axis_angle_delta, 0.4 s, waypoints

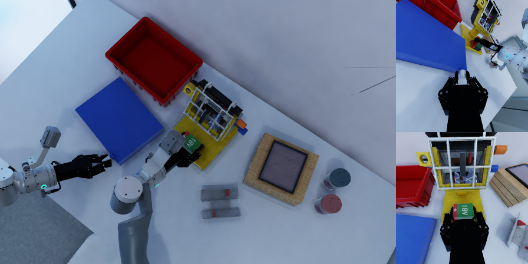R 580 32 54, 84 -7 -54, -8 -100 1, 54. L 401 192 41, 78 -48 -41, -19 -80 57, 23. Camera 383 -143 1030, 23 17 -96, 60 -80 0

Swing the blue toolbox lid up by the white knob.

right position: 0.0 0.0 3.3; rotation: -0.88 0.39 -0.28 0.1; gripper: 1.3
left position: 0.0 0.0 0.0; rotation: -0.56 0.74 0.37 0.1; gripper: 2.4
